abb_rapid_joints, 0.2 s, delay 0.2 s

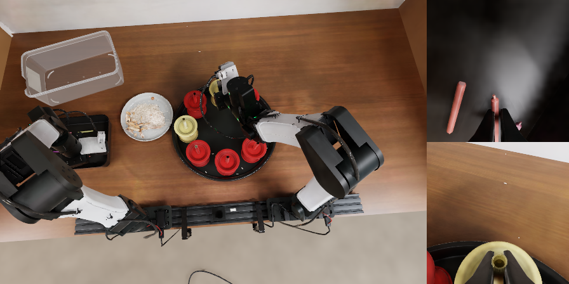R joints 32 100 41 32 9 4, 404 -34 114, 83 32 -45, 36 -93 0, 9. L joints 36 101 53 -39 -8 114, 217 443 18, -4 14 -99, -97 -24 1, 3. Camera -8 11 812, 29 -1 -96, -7 -100 -1
T_ROB_R: MoveAbsJ [31.7,100.5,41.0,31.9,9.4,4.3], vmax, fine, tool0;
T_ROB_R: g_MoveTo 9.2;
T_ROB_L: MoveAbsJ [36.2,101.0,52.9,-39.0,-8.2,113.7], vmax, fine, tool0;
T_ROB_L: g_MoveTo 3.2;

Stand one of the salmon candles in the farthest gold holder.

T_ROB_R: MoveAbsJ [32.0,100.5,40.9,31.6,9.7,4.3], vmax, fine, tool0;
T_ROB_R: g_MoveTo 4.1;
T_ROB_L: MoveAbsJ [36.9,97.6,65.6,-59.7,-1.0,114.4], vmax, fine, tool0;
T_ROB_L: g_MoveTo 0.0;
